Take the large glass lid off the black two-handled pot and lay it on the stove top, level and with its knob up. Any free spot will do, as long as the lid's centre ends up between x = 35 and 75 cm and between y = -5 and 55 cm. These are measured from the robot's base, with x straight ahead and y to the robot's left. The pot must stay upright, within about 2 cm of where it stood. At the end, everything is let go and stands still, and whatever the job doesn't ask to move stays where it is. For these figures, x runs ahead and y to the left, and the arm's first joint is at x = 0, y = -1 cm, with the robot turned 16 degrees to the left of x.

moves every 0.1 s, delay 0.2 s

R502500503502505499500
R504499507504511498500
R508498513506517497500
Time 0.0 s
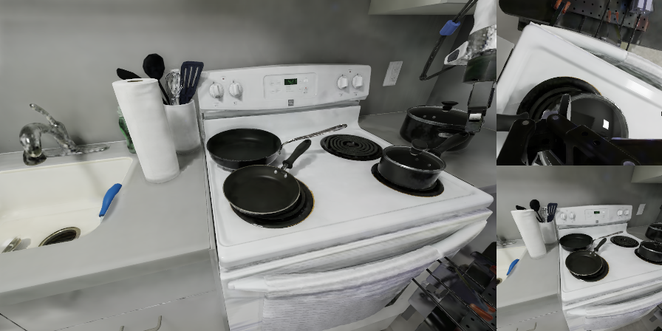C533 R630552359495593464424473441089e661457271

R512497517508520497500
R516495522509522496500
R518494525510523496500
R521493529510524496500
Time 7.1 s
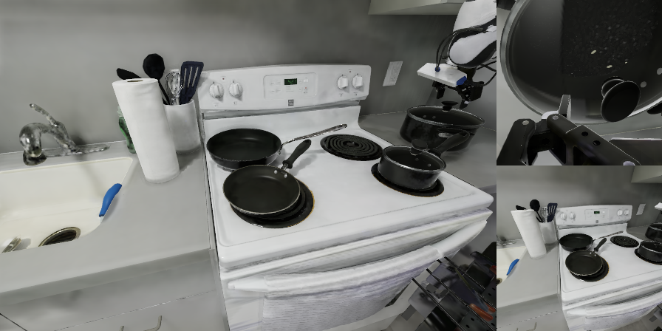C533 R689557440539590521482485597089e651464312

R501503507504499501460
R501503507503499501460
R501503506503499501460
R501503505503499501460
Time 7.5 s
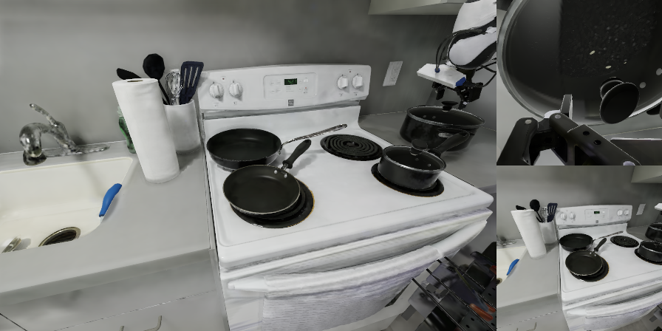C533 R689557440539589522482484597076e651465313

R501503504502499501460
R500503502501500500460
R498502500501500500460
R497501500500500500463
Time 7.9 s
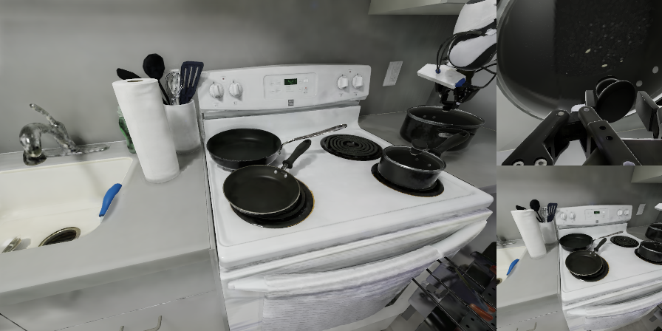C533 R690557442539589524481482597041e652465313

R497501499500500500464
R497501499500500501464
R497501499
R497501499
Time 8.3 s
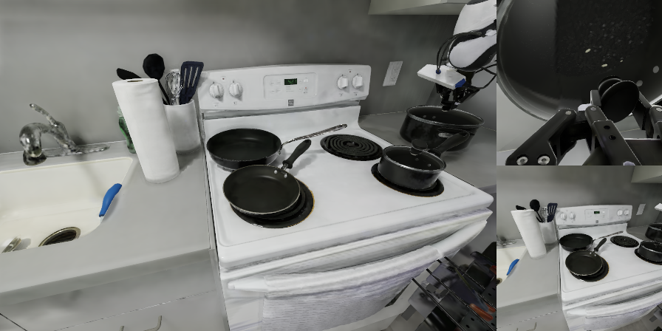C533 R690558442539589524481482597036e651465313

R497501499
R497501499
R497501499
R497501499
R497501499
R498501499
R498501499
R498501499
R498501499
R498501499
R498491498500497500490
R499482498500494500490
R498464497500491500490
R497447496500488500490
R491439492500486500490
R486436487501486499490
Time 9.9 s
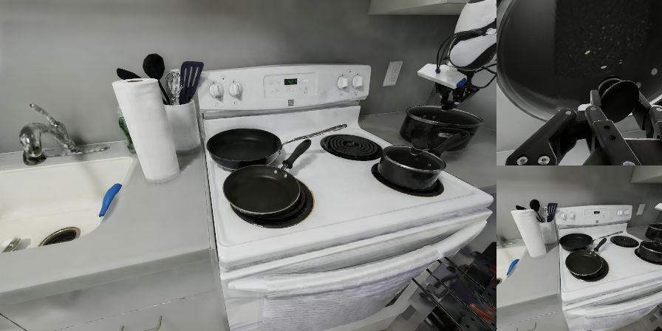C533 R689556442537589525479482596036e651464312

R477448478500486498490
R470461470499487498490
R471472469498489498490
R470478467498489497490
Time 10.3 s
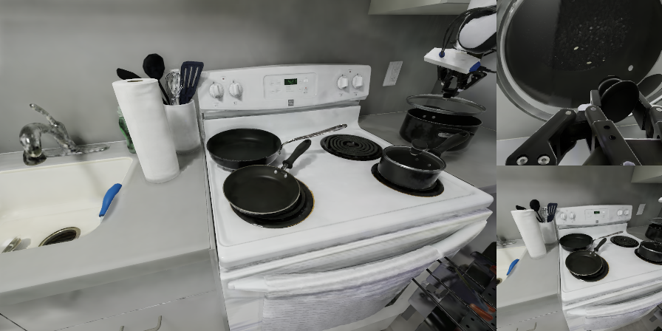C533 R682545441533589531468480592036e652461304

R471479468499489496490
R471478468499489496490
R481477474500491495490
R481475475501491495490
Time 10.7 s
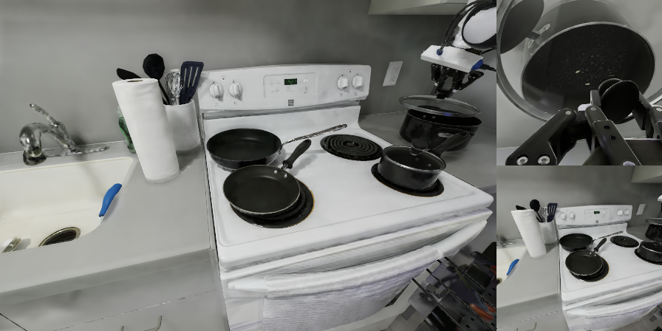C533 R668545432527591532459481589036e651459295

R480475475501491494490
R476475473502490494490
R482476478502492494490
R481476477502492495490
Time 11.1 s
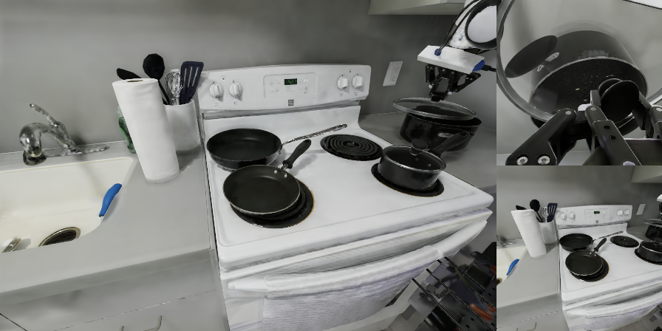C533 R659545426525591533454481587036e652457289

R480476477502492495490
R476476476503492495490
R483475480503493495490
R481475480503493495490
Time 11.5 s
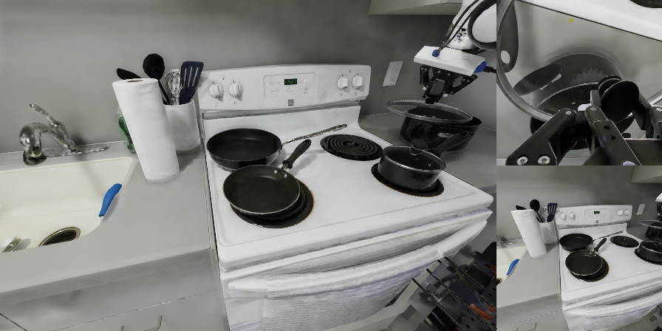C533 R649545419522591535447481583036e652457282

R480475479503493495490
R475475477503493495490
R482476481503494495490
R480476480503494495490
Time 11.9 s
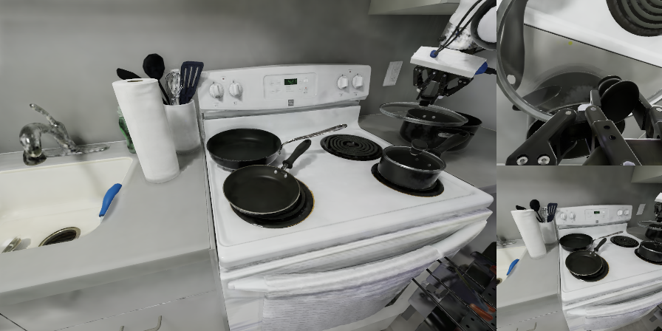C533 R637545412519591537440481578036e653457276

R480476479503494495490
R475476477503494495490
R482476482503496496490
R480475481503495496490
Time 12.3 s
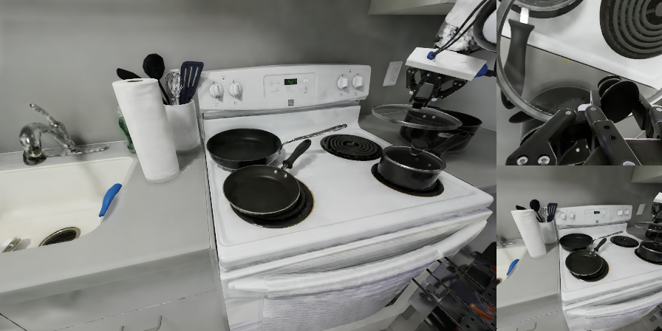C533 R629545406517591538435482573036e653457271

R479475480503495496490
R474476478503494497490
R480476482503496497490
R478477481503496497490
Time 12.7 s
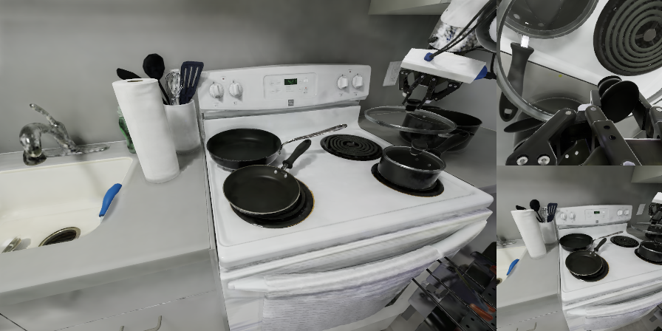C533 R618545399515590540429482568036e654457267

R476477480502496497490
R471477478502495497490
R478477483502496498490
R477476482503496498490
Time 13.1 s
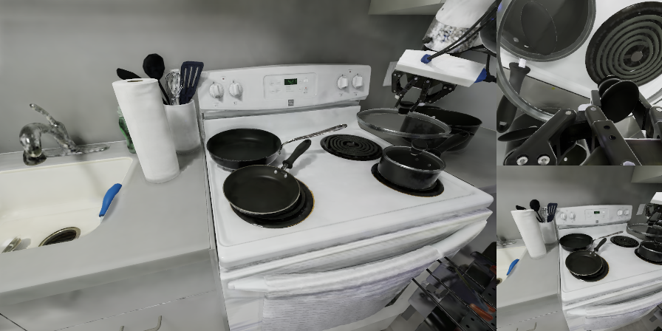C533 R609545393513590541426482564036e655458264

R476476482503496498490
R472477479503496498490
R478477484503497498490
R476477483503497497490
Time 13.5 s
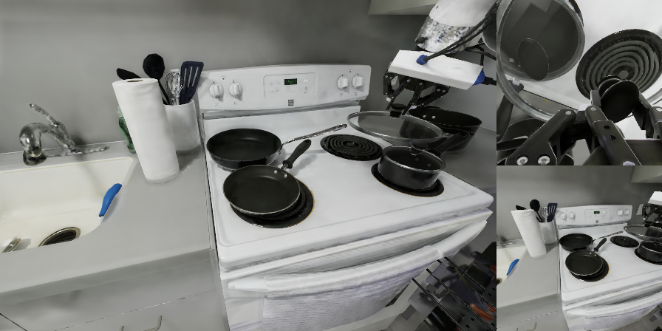C533 R599545387510590542422481560036e655458262

R475477483503498497490
R470477481502498497490
R476476485502498498490
R474476486503499498490
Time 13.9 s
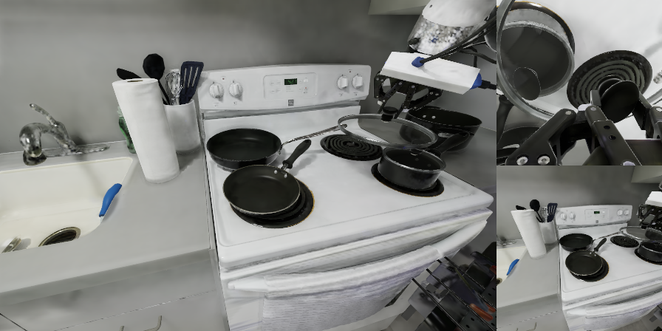C533 R589545380509590542419482556036e655458261

R472476487503501498490
R468477485503502498490
R465485485503502498490
R467491489502501498490
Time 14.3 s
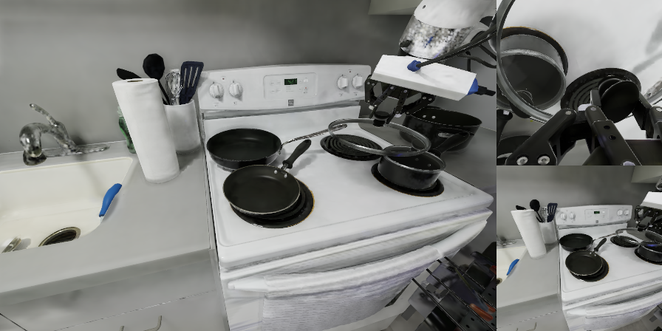C533 R580545373508590542418481554036e655458260

R475493495502501498490
R482496502502502498490
R487496507502502498490
R489495510503501498490
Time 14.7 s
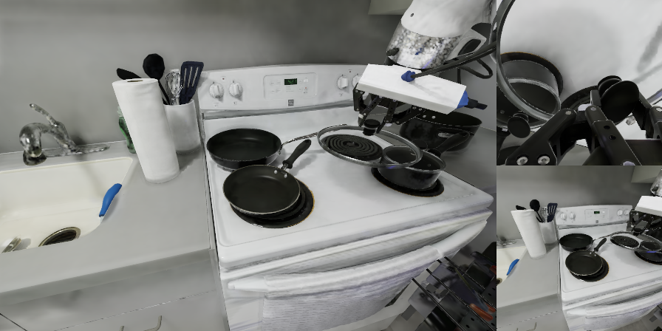C533 R571549366508590542418482554036e653458261

R489494512503500499490
R490491514504500499490
R492487515505500499490
R493486516506500499490
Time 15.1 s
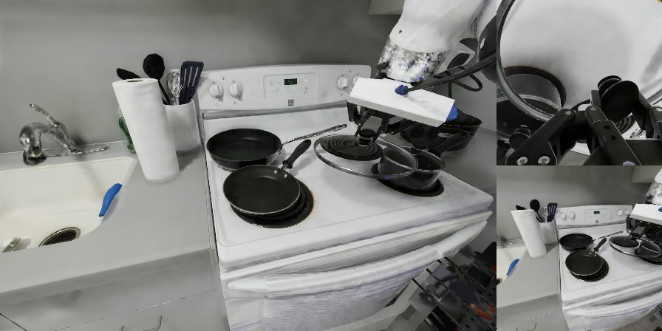C533 R569554363509591540419484556036e650458264

R494486517506500499490
R495487518506499499490
R496488518506499499490
R497487518506499499490
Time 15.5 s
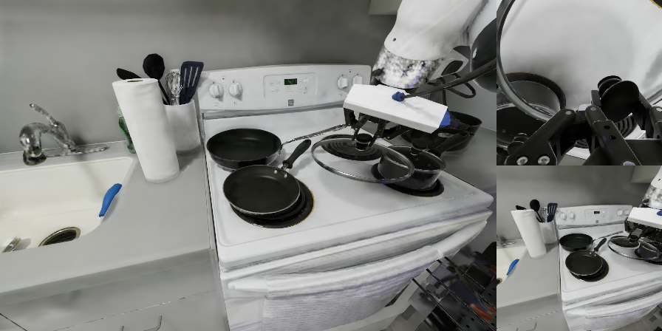C533 R568556363509591539419484556036e649457265

R499485518506500499490
R499483518506500498490
R499481517507500498490
R499480517507499498490
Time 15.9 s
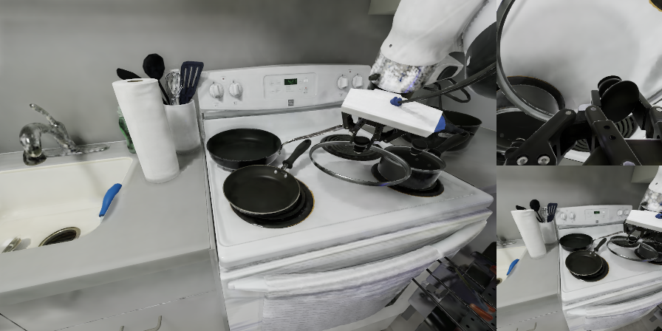C533 R567558363509592539419484556036e648457266

R499479517507499499490
R499481515505499499490
R499484511504500500490
R500490506
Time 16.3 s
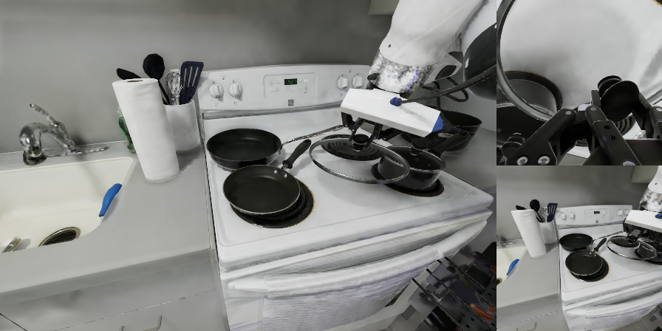C533 R567557365510590542418483555036e648457266

R501495501
R502499498
R502501497
R503501498
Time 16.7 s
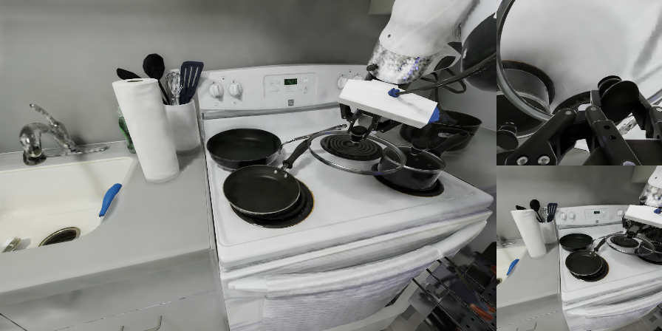C533 R567553368509589545418481555036e648457266

R503502498
R503501498
R503509498
R503517498
R502531498
R500543500
R496541501
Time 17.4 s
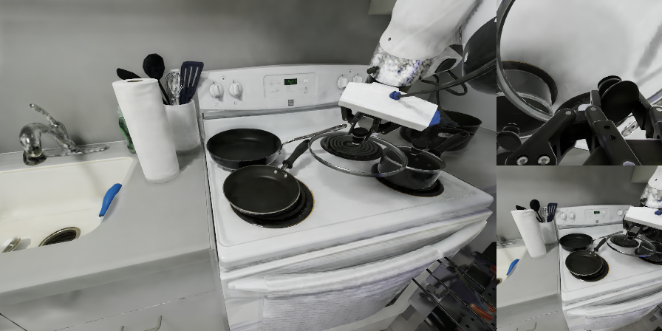C533 R568555367511589545419482555036e647457266

R494546502
R493544502
R492542502
R492532501499499502490
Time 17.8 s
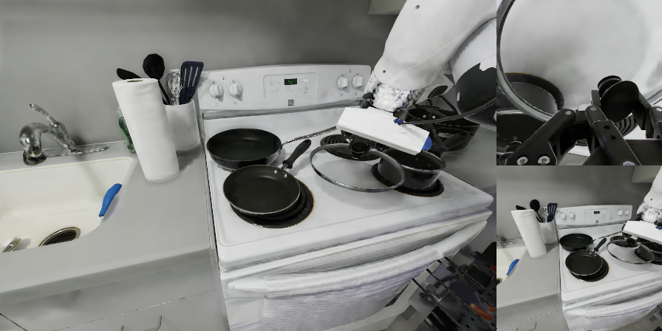C533 R569567367512588545419483556036e644457270

R492528501498499502490
R492524501499498503490
R492522501499498503490
R492520500499498503490
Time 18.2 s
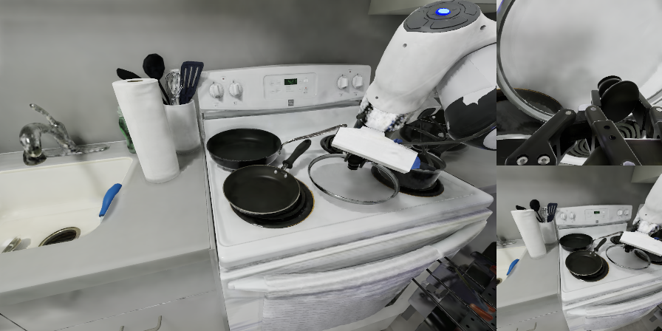C533 R570574367513588545419484556036e641457275

R493519499499499503490
R493517499499499503490
R493517499499499503490
R493515499499499503490
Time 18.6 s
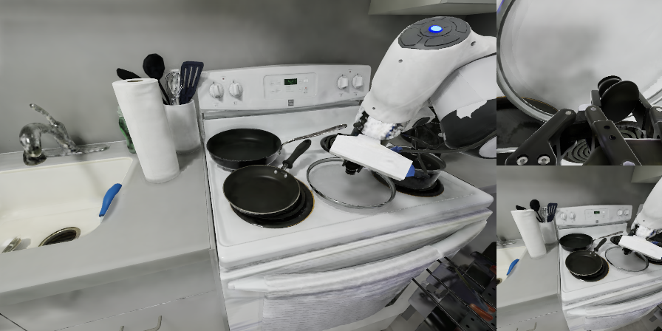C533 R569579368513588545419483556036e640457278

R493516498498498503490
R493516498498498503490
R493513498498498503490
R494511498499499503490
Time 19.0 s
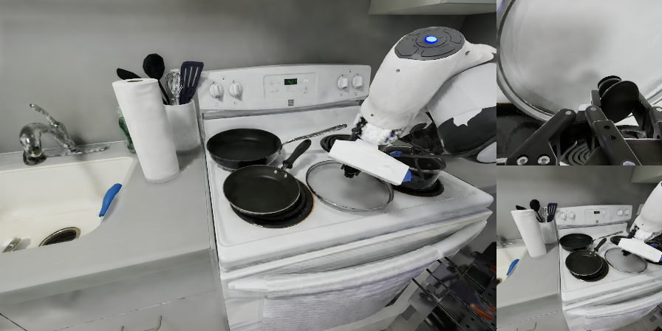C533 R569581368512588545419483556036e639457280

R494508498499499503490
R494507498499499502490
R493506497499498502490
R493506497499498502490
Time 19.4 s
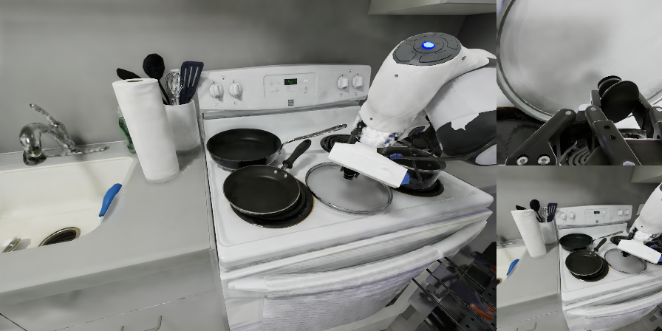C533 R569582368512588545419483556036e638457282

R494506498
R497505499
R499503500
hold
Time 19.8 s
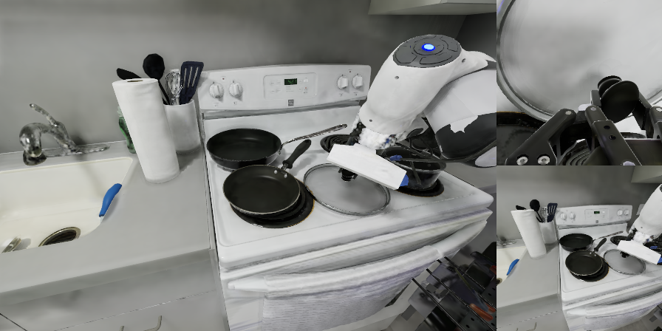C533 R568583367511589545418482555036e638457282

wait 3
R500500499
R500501499
R500501499500500500540
R501501499500500500540
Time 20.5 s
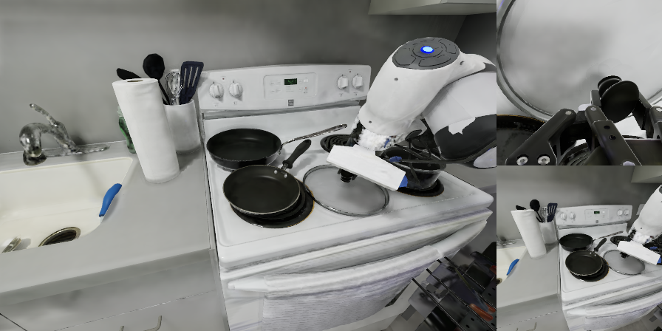C533 R567584368510589544418482555036e638458283

R501500499500500500540
R502501498499501500540
R502500495499501500535
R502497493498501500526
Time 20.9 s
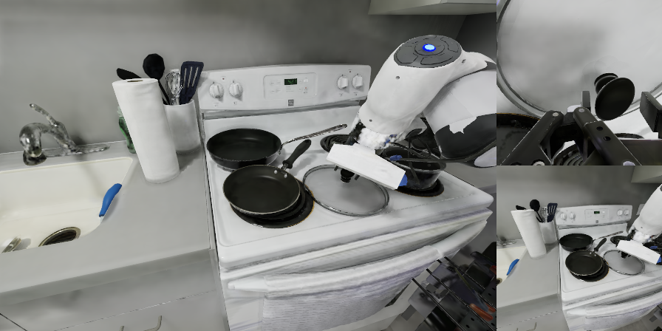C533 R567583368509589545418481554058e638457282

R501487487498501500516
R500478481498501499507
R500470475
R502465471498500497500
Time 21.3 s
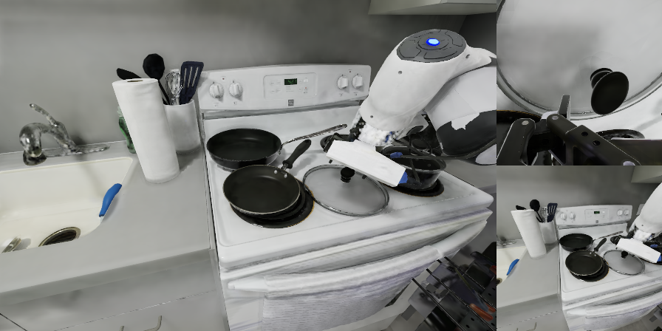C533 R566580368508588546419479555089e639457280

R505468472497500496500
R507473474497499496500
R509483479496499496500
R509492483496499497500
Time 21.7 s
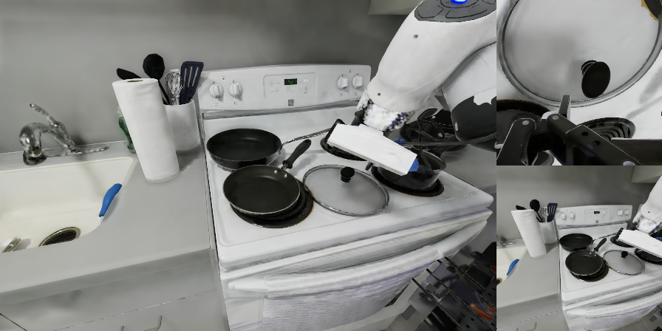C533 R563570363507588547419477555089e643457272

R510500487495500497500
R510505488494500496500
R510508489494500496500
R509508490494500496500
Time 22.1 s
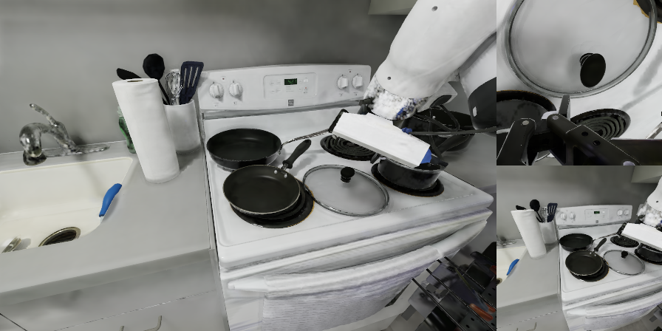C533 R563564361507587549419476554089e646457266

R508508490494500497500
R508508490495500497500
R506506492496499498500
R504504494497499498500
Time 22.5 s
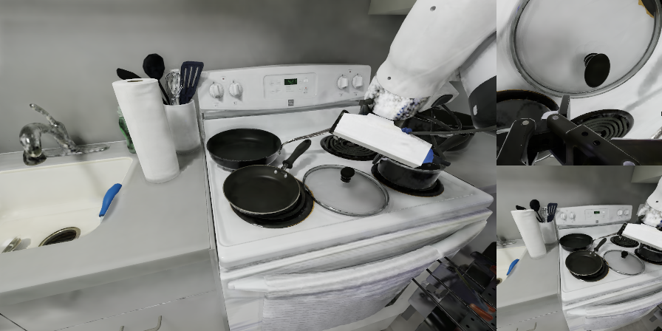C533 R564565360509588547419479555089e646457266

R503502497
hold
hold
hold
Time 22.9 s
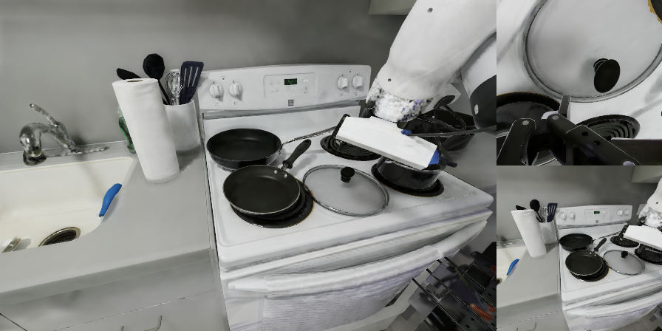C533 R565566358510589544418482555089e646457266

hold
hold
hold
hold
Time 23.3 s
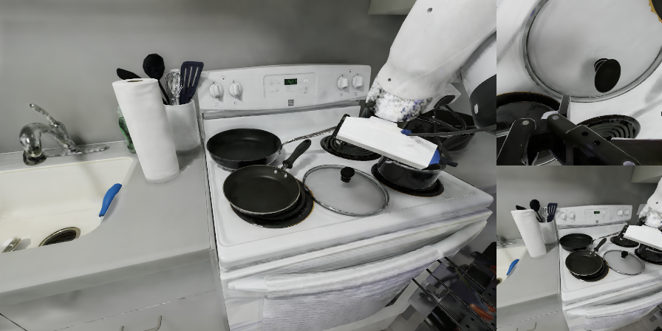C533 R566566358510589544418482555089e646457266

hold
hold
hold
hold
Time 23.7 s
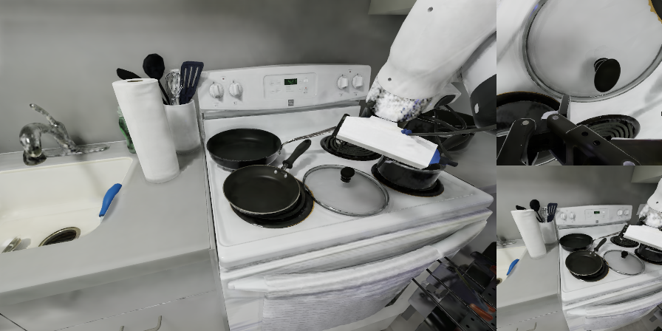C533 R566566358510589544418482555089e646457266

hold
hold
hold
hold
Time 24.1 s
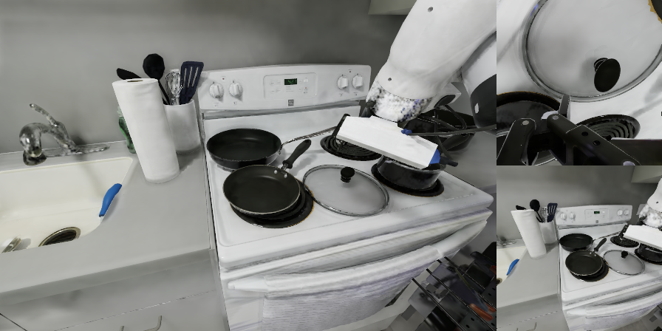C533 R566566358510589544418482555089e646457266

done
